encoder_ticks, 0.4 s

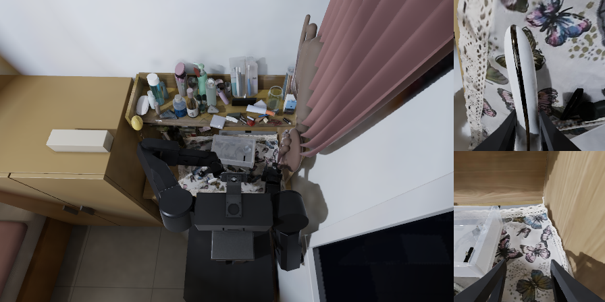R joints 22 10 12 -128 1 -21 37, 323 -214 141, 93 -9 -36, -10 -100 0, 45. L joints 68 -31 -110 105 -101 -4 53, 293 58 47, -18 -26 -95, 92 29 -26, 23. Camera -193 27 1303, 46 0 -89, 2 -100 1
2294,2160,2183,589,2063,1807,2472,45,2824,1694,792,3244,903,2005,2653,23

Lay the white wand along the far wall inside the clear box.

2294,2160,2183,589,2063,1807,2472,46,2864,1656,881,3324,1028,1857,2676,11
